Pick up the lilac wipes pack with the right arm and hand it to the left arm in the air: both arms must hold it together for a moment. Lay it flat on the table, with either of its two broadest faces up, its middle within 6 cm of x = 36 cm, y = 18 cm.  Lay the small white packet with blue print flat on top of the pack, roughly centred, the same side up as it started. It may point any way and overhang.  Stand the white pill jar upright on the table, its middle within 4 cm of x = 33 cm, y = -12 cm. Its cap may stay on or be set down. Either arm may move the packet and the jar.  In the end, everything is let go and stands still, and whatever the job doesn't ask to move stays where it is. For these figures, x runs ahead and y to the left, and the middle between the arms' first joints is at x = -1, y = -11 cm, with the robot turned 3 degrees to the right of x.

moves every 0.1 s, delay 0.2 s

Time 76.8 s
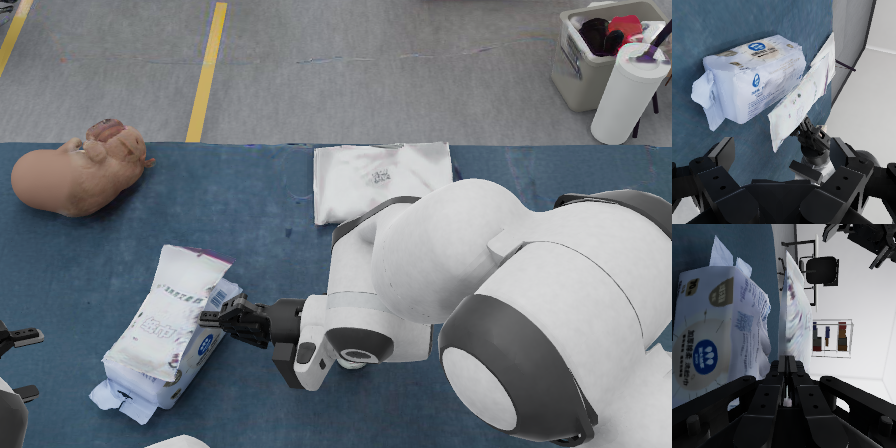C556 R448727363404523517478403508001e542609310 L400711340572551546524418552085e434600268

R484508506503502502499
R486506507503502502499
R488505509503502502499
R490504510503502502499
R490503510503502502499
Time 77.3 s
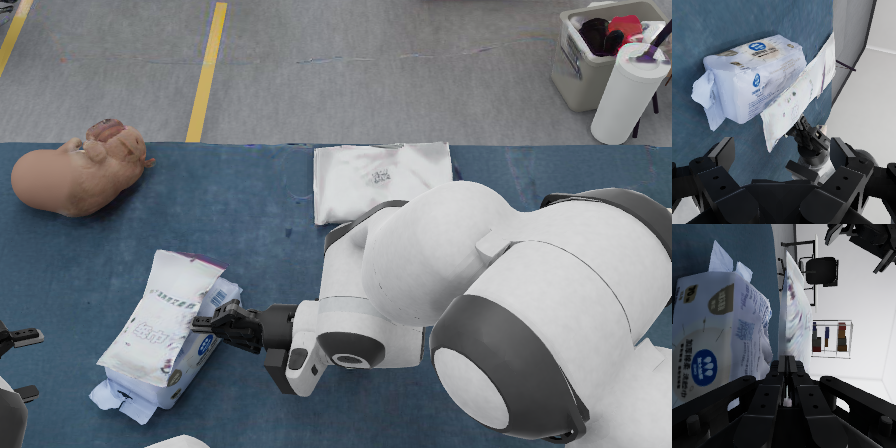C556 R446729362404522516479403508001e540610311 L400711340573551546524418553085e434600268

R491503509503502502499
R491504509503502502499
R491504509503502502499
R491504509503502502499
R489510513504502501499
R486516516505503501499
R485522518505503501499
R484526518505503501499
R485527518505502501499
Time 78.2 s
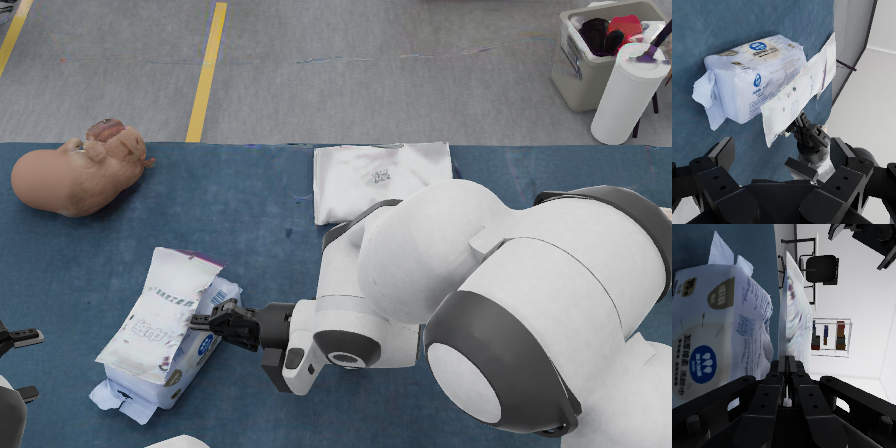C556 R445731364404522518479402506001e539611313 L400711340573551546524419553085e433600268

R485526517505502501499
R487522514504502502499
R489518511503502502499
R491511509503501503499
R493507507502501502499
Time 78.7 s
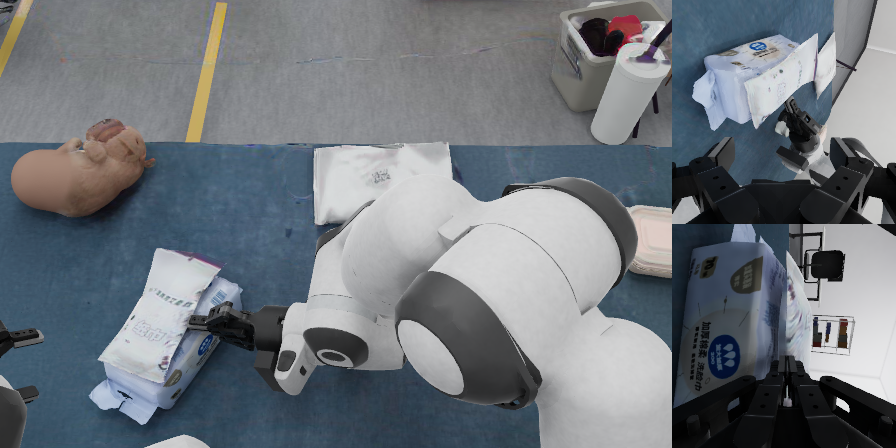C556 R442739368405523520477403503001e535616319 L400711340573551546524419553085e433600268

R495502506502501502515
R496499505502501502515
R497497505502501502526
R498495504502501501517
R512497502501501501510
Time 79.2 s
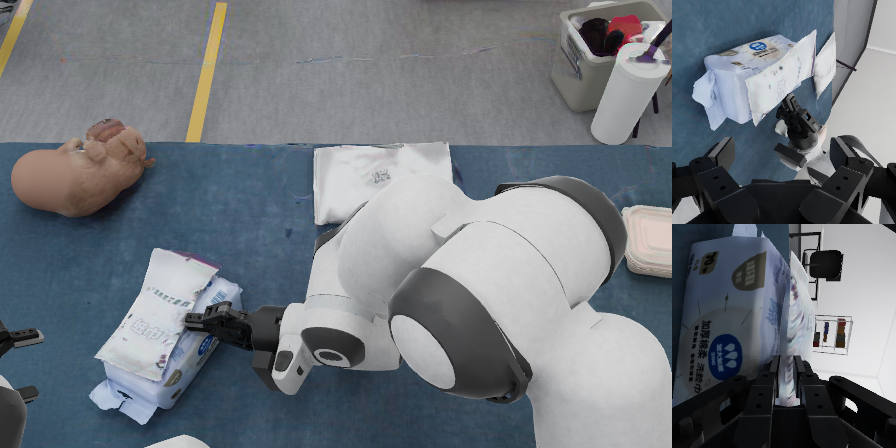C556 R441739368405522520478402502019e534617320 L400711340573551546524419553085e433600268

R525500499
R538496496501502500506
R548490493501501500507
R546471492501501500529
R538451492501501501525
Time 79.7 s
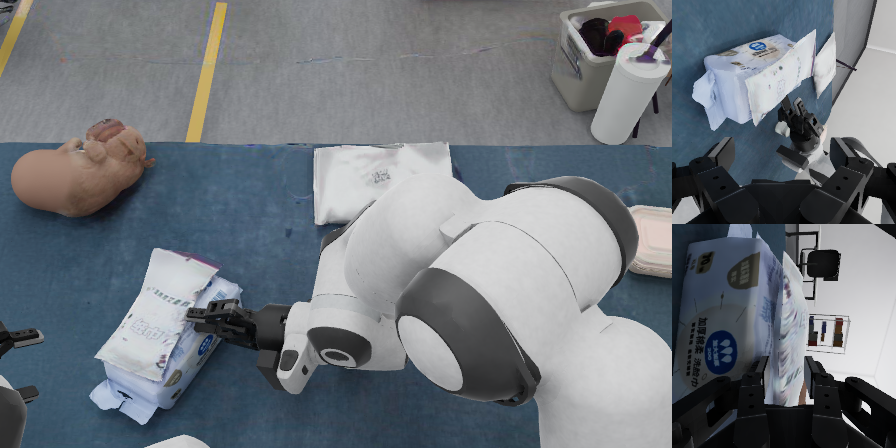C556 R446738368405522521478402502036e537614317 L400711340573551546524418553085e433600268

R529433492501500503540
R524423491501500503536
R519442493501500501528
R515463494500500500519
R511483495499500499510
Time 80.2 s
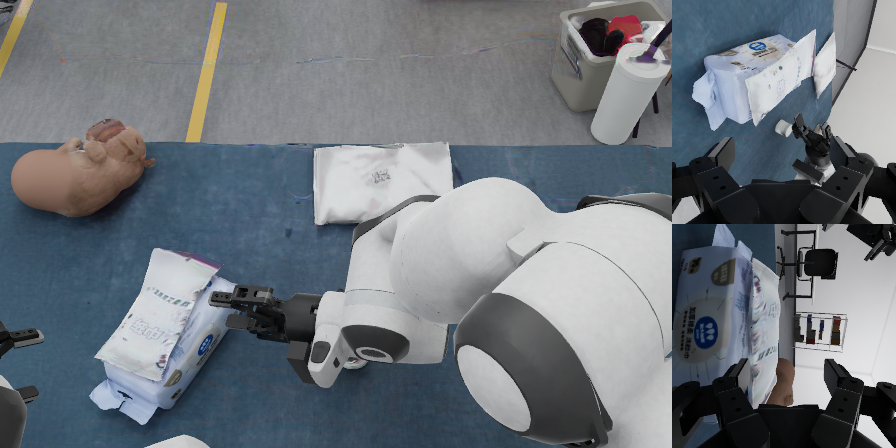C556 R455720366405520522479402501074e546606306 L400711340573551546524418553085e433600268

R508496496
R505502498
R504502499
R503501500
R503500500
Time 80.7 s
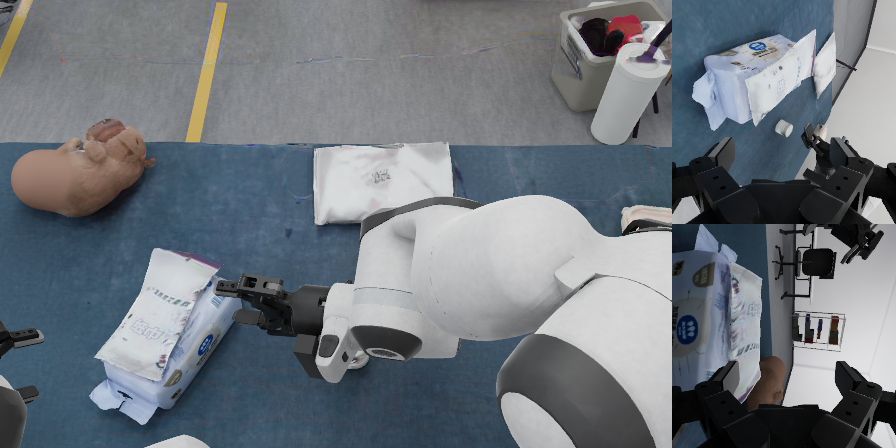C556 R457716365405521522479402501084e551602299 L400711340573551546524418553085e433600268

R503500500
R503500500
R502500500
R502500500
R502500501
R502500501
R502500501
R502499501
R502499501
R502499501
hold
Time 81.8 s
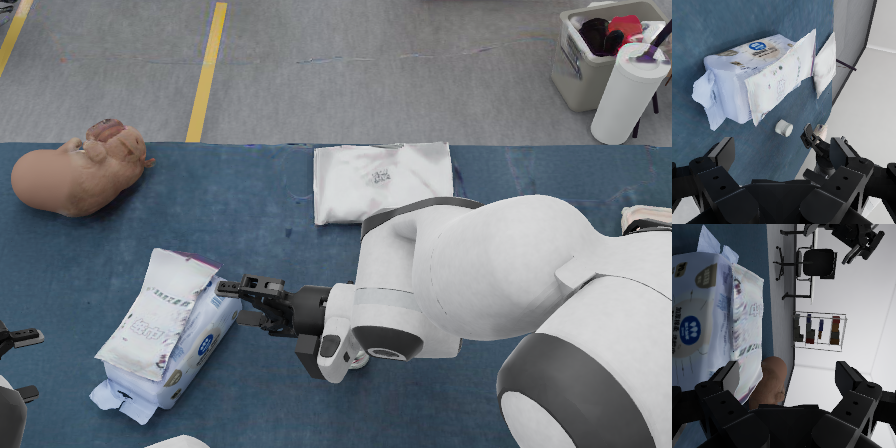C556 R458716365405521522479402501084e551602299 L400711340573551546524418553085e433600268

done
